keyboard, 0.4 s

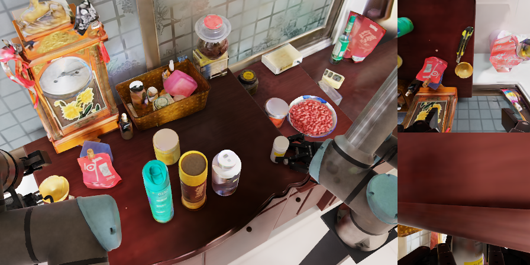R 256 1078 616, -100 -1 1, -1 0 -100, 43. L -365 691 344, -23 88 41, -88 0 -48, 87. Camera 1118, 0 84 54, 100 0 0

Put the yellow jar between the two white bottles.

R> d12 r9 z44
